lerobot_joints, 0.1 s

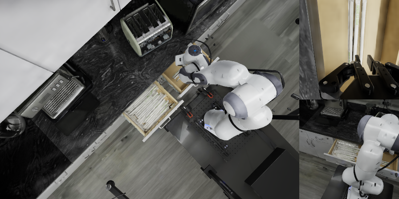R joints -1 9 -12 -150 1 155 -107, 412 -108 -43, -5 -1 -100, -100 -3 5, 23. Camera 342 318 1239, 7 -6 -100, -70 -72 0
{"j1.pos": -1.4, "j2.pos": 8.6, "j3.pos": -12.1, "j4.pos": -149.5, "j5.pos": 1.3, "j6.pos": 155.2, "j7.pos": -107.1, "grip.pos": 26}

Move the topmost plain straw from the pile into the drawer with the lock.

{"j1.pos": 2.6, "j2.pos": -1.6, "j3.pos": -10.8, "j4.pos": -155.1, "j5.pos": -0.8, "j6.pos": 151.2, "j7.pos": -100.1, "grip.pos": 26}
